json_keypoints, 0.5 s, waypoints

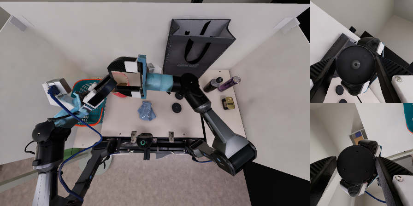R 272 110 425, 6 100 5, -38 7 -92, 73. L 265 126 429, 69 -71 12, -60 -48 64, 72. Camera 110 -25 690, 28 0 -96, 1 -100 0
{"right": {"points": [264.4, -9.4, 419.7, 290.1, 107.1, 468.1, 254.2, 113.4, 382.0]}, "left": {"points": [182.0, 211.2, 414.5, 237.3, 104.0, 458.8, 293.0, 148.0, 399.9]}}

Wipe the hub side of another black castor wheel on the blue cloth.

{"right": {"points": [264.1, -11.4, 417.4, 286.3, 105.7, 457.4, 257.4, 110.7, 388.2]}, "left": {"points": [180.5, 213.7, 415.4, 231.4, 103.1, 464.3, 295.8, 153.8, 396.7]}}
